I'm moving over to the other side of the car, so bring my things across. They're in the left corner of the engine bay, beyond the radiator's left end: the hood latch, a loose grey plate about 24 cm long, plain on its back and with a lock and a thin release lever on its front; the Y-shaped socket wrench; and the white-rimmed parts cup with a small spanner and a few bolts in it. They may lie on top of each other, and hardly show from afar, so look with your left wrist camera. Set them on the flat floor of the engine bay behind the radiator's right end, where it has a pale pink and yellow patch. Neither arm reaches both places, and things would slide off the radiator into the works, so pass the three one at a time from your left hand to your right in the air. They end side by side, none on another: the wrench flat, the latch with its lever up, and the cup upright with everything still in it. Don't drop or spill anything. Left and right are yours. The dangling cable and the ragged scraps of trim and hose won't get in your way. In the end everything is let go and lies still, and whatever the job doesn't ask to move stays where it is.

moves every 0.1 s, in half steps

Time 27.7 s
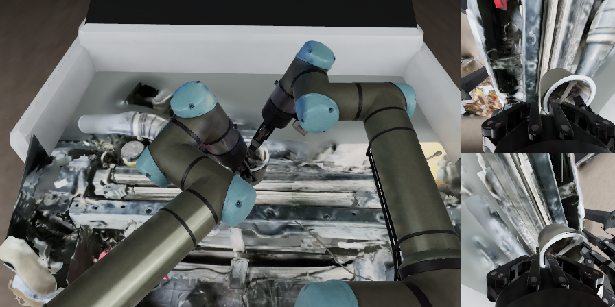C549 R514669393463593502455484412010 L513668368540591516495485599026

L500498500500500500516
L498472498
L496444498
L481422494
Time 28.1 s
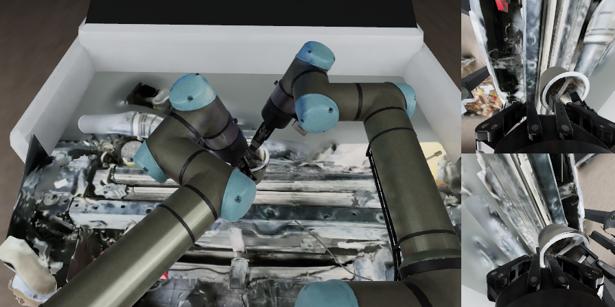C549 R514669393463593502455484412010 L512664367539591515495486599036

L469422490
R526498511500508500490 L428442474
R553498522500516500490 L397464464500498500500
R591498537500526500490 L372488477498480498540
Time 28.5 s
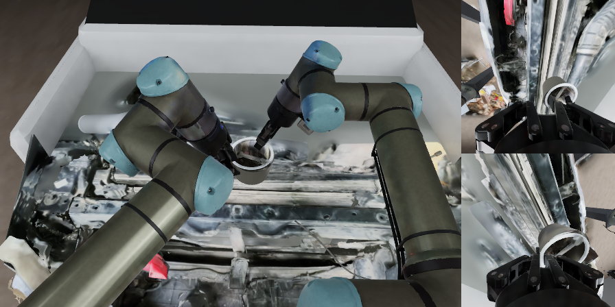C549 R520669396463593504450484415010 L499653363539591516493486599036

R608500543502530500490 L373496499494464497540
R619498548502532500490 L383502528489444495540
R618500546500534500490 L388506542487438495539
R616498546500534500490 L395508551487432495527
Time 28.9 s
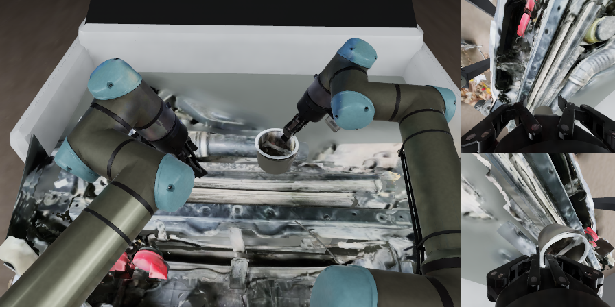C549 R540669404465593512434484427010 L478653367535591522461493592079

R619500548500534500490 L393508551489432495515
R619500548502532500490 L395508551487432495500
R619500548500532500490 L393510551487432495500
R619500548500532500490 L395510551487432495500
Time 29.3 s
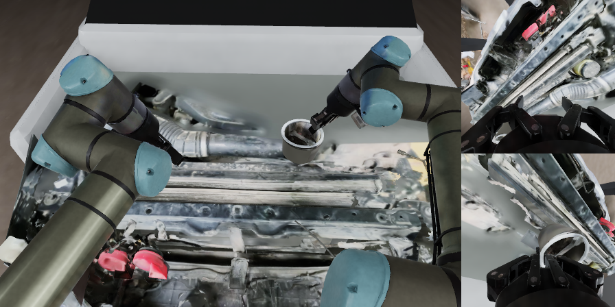C549 R562669412468593519420485442010 L459655376527592529426501567087

R619498550500534500490 L393508551487430495500
R619500548502534500490 L395508551487430495500
R619500548502534500490 L393508551487432495500
R617508548500532500490 L395510551487432495500
